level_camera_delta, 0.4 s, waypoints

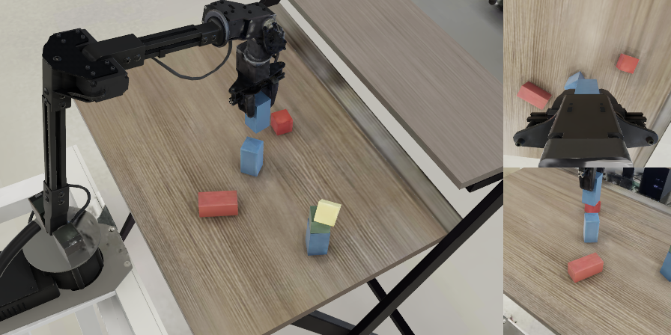R 14 741 756, -1 100 0, 78 1 63, 28. Camera 870, 0 76 64, 100 -1 0

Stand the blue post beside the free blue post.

R512512439500520499472
